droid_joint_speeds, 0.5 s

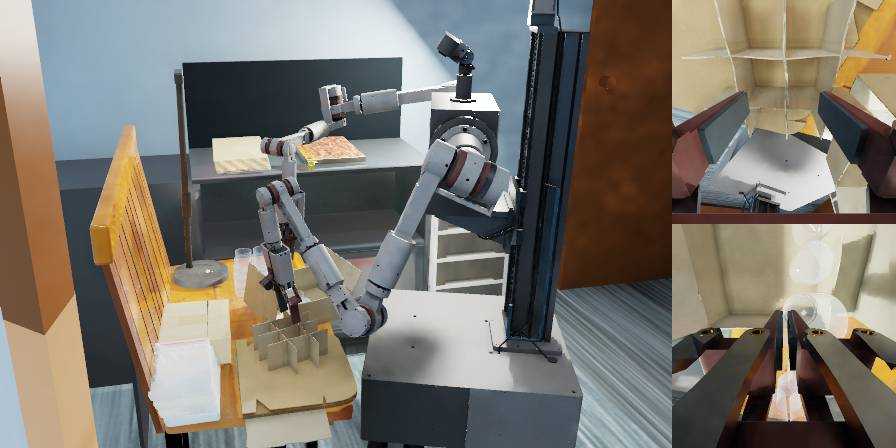R joints -9 95 2 -65 80 87 -58, 475 4 143, 2 2 -100, 79 61 3, 4. L joints -113 -79 113 -120 -40 137 -84, 402 337 126, -14 -10 -98, 61 -80 -1, 62. Camera 80 1769 897, 13 -93 -34, -99 -14 0

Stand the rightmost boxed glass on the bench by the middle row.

[0.03, -0.03, -0.02, -0.04, 0.03, -0.01, 0.06, 1.00, 0.00, 0.00, 0.00, 0.00, 0.00, 0.00, 0.00, 0.21]
